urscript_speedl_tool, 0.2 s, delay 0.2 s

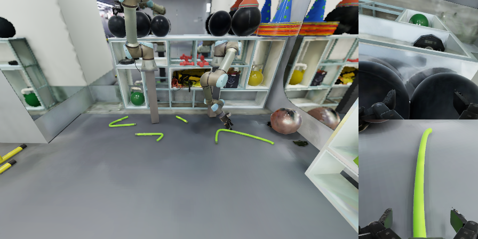R 569 932 1290, 65 71 -27, -39 1 -92, 88. L -591 -75 1835, -9 87 48, -99 -1 -17, 88. Camera 971, 0 54 84, 100 1 0

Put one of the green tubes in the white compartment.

speedl(in_tool([0.000, -0.010, 0.047, 0.00, -0.02, -0.08]), a=5) # right
rq_move(93) # right
speedl(in_tool([0.000, 0.000, 0.000, 0.00, 0.00, 0.00]), a=5) # left
rq_move(0) # left
